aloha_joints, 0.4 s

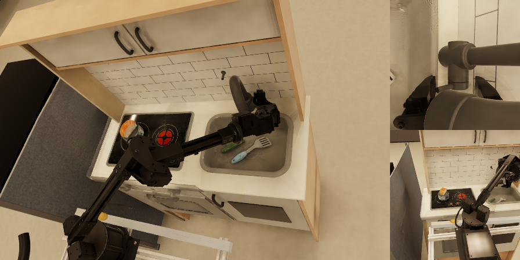R joints -47 65 -38 57 60 2, 426 -288 109, 67 32 -67, 70 4 72, 52. Camera 24 -500 767, 39 46 -80, 25 -88 -40
[-0.821, 1.138, -0.658, 1.003, 1.042, 0.029, 1.00]

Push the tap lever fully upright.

[-0.839, 1.110, -0.621, 1.142, 1.081, -0.090, 1.00]
